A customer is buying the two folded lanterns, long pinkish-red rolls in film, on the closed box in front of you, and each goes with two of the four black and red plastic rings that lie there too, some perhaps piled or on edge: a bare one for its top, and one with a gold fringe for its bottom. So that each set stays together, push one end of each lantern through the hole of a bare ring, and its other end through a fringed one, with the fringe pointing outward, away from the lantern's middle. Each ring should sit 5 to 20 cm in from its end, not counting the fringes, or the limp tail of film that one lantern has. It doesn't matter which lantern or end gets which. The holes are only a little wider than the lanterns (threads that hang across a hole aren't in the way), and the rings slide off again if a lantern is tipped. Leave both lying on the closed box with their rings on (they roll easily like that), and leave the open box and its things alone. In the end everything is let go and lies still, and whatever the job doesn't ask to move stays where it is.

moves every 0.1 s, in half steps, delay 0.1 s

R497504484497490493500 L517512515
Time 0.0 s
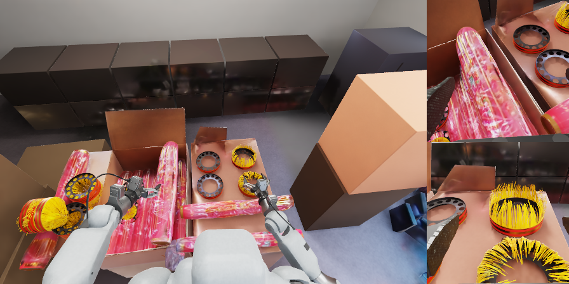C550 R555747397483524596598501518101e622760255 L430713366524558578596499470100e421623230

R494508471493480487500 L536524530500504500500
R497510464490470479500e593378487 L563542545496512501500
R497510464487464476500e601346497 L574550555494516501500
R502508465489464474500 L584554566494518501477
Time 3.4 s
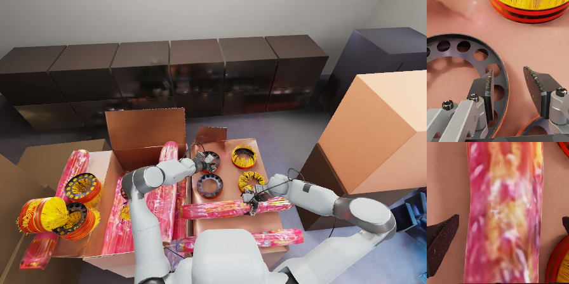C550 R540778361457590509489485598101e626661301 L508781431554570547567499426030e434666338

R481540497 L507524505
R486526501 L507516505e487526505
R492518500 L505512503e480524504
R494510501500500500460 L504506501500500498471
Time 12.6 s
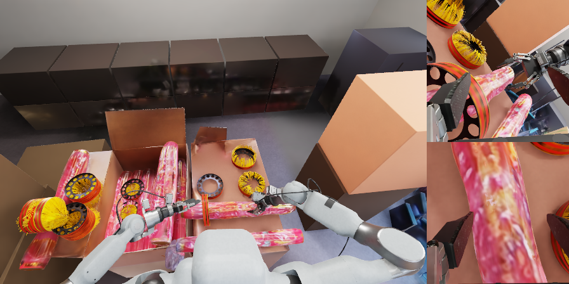C550 R548766359450584521519487597072e640670278 L485735352588522542542422453076e369705245

R502488540500532510470 L556506508524536542520
R498490541500530510480e500502500 L554516506522534543513
R495494540502530512478 L552524506522534543509
R499498539500530510487 L552528504524536542500
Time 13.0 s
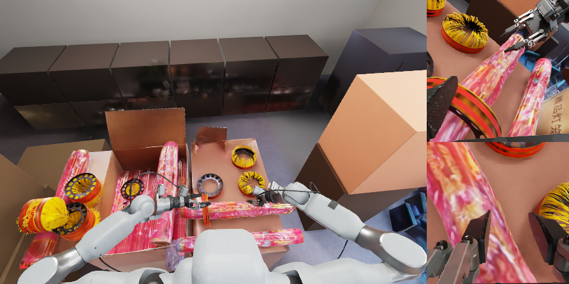C550 R548764368450580534542489590039e641673276 L497737352586544525547446431097e369692268

R498498535498530511492e496494509 L550532507524536542500
R500494541502530510500e492486514 L550532505522534543500e562390612
R499498539502530510500 L548532505522534543500e579378605
R497498537500530510500 L542538506523534547500
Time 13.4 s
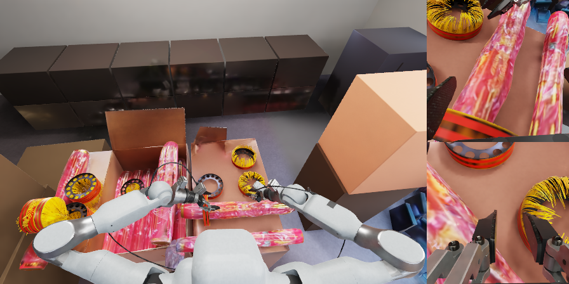C550 R549763376453576545562492578029e641673278 L507744353574566513540472412098e378674292

R495502536500530510500 L542538508523534545500
R495504538500528510500 L546536508524536542500
R493514528500522508500 L546536508522534541500e644388562
R492520524501516506500 L546540508520532539500e661384547
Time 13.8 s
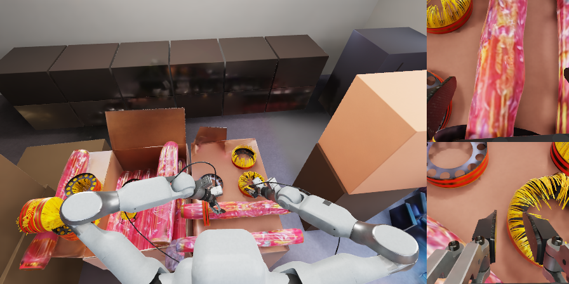C550 R549764383458573554578497563029e639673282 L516753353553584509521497402098e398656309

R495522515501508504500 L529540513515520528500
R496522509 L523538512506508511500
R500510508e492492514 L511524506e540484509
R499500506e495492507 L502510502e528480497
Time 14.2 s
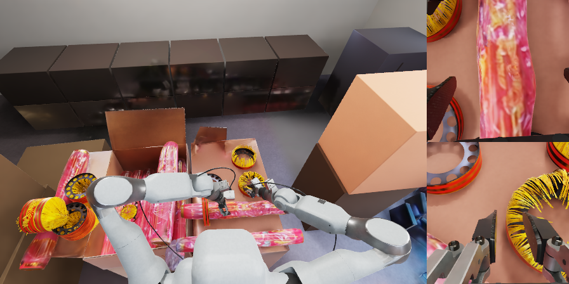C550 R548769386459572556581499559029e638672287 L523760354542590510508507401098e419643316

R501496504 L495500505
R501496504 L496498503
R501496504
R501496504
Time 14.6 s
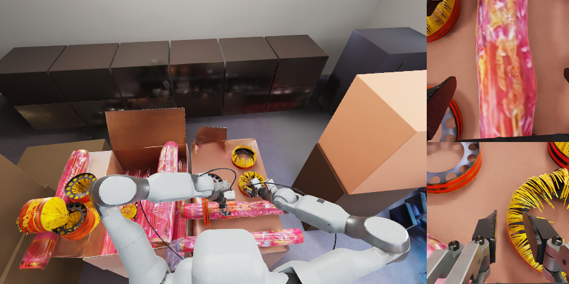C550 R547769386460572556581499559029e637672288 L523760355541591510508507401098e422641316

R501496504
R500496502
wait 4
R495524505 L511522502
R492546510 L521544504
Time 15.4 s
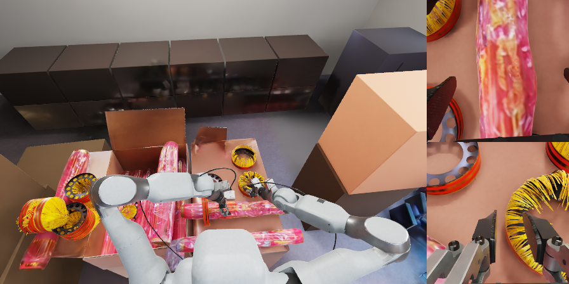C550 R547769387459572557581499559029e637672289 L523761355541591510508507401098e423641317

R492566510 L527566503e554516541
R490568512 L529572505498500502500e560524546
R492560512 L523570506
R494552509 L525562503
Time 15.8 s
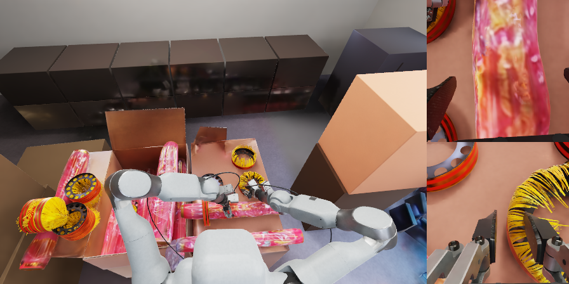C550 R545780389459572557581499559029e633673297 L529772356541591510508507401098e432645324

R496538509 L521550502
R497530505 L517542503
R499520504 L511528502e498536523
R498514502 L506520501e490534520
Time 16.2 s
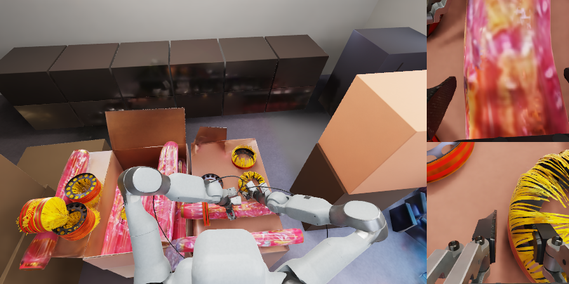C550 R544786391460572557581499559029e631675303 L532781357540591510508507401098e437651330

R498510502500500500471 L508512500500500500460
R498510502500500500471 L508510500500500500460
R498506500500500500482 L506504501500502500460
R497504496 L502502502500500500460e493510505
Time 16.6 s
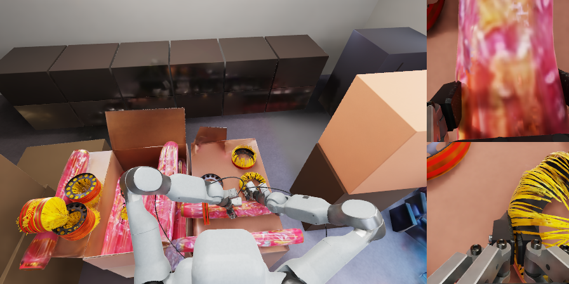C550 R545788392460572557581499558005e630676304 L533784357540591510508507401072e436655332

R497504496 L502502500502500500460e493510503
R497504496 L504500497500500500460
R497504496 L504500497500500500460
R497504496
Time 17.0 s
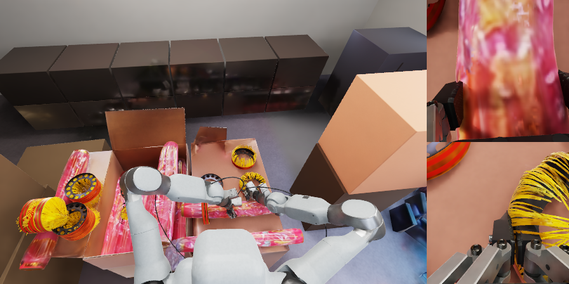C550 R545788392460572557581499558005e631676303 L533784357540591510508507401070e435656333

R502476498 L502484498
R506450497498500502496 L500470498
R525420501495506525496 L492454500
R542408504490510545496 L484444501
R573416511487518551496 L469440496502502498490
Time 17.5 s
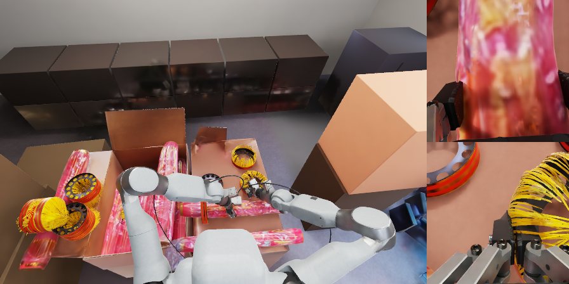C550 R546777390452569555581512557005e636676294 L532779357539592509508507401070e433653330

R584420513488518553496 L456440494502504498490
R595430508488518555496 L439446491502504498490e452452440
R599436508488518555496 L429454491e453450434
R599440494486518554496 L420462489502504500490
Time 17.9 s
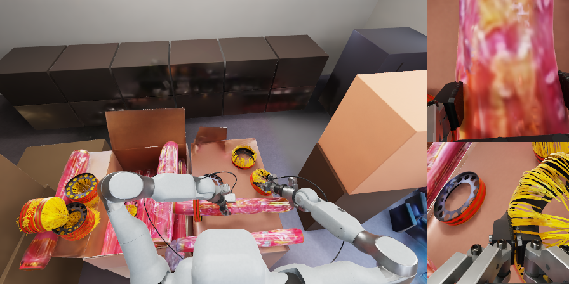C550 R561762390434551554575548545005e645689272 L522768354541591508506506400070e423645320

R597440484486518554496 L420468489
R588438469486520558496 L425470490502502498490
R584438458488520557496 L429472491
R575436445488518557496 L436472494500502498490e458484441
